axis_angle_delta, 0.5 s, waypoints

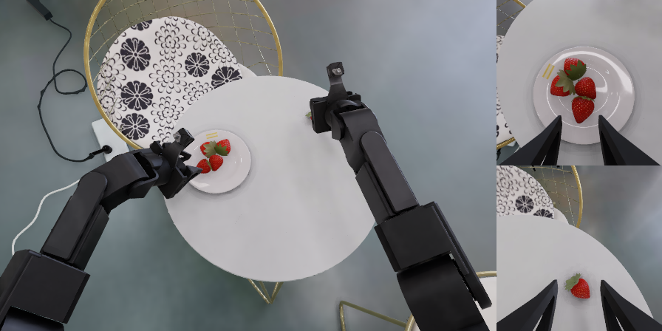R 673 -188 81, 73 13 -67, 18 -98 0, 45. L 546 107 59, 40 -60 -69, -83 -55 0, 39. Camera 192 30 851, 40 -5 -91, -6 -100 3

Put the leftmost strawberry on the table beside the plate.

right gripper: 4.6
left position: 1.2 -2.5 -3.7; rotation: 0.68 0.41 0.61 0.1; gripper: 3.9
